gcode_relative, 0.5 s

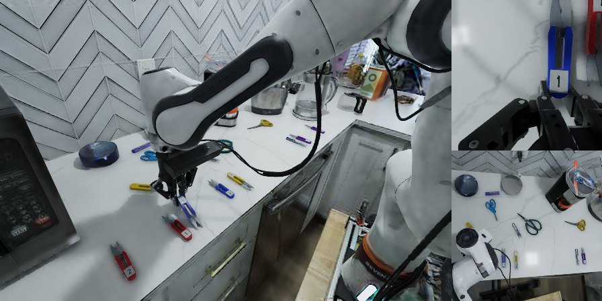R 500 216 26, -13 2 -99, 15 99 0, 21. Camera 152 512 478, 48 -70 -53, -81 -59 5

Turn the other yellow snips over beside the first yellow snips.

G91 G1 X-0.3 Y0.0 Z0.0 A-0.2 B-0.2 C-0.1 S34.3
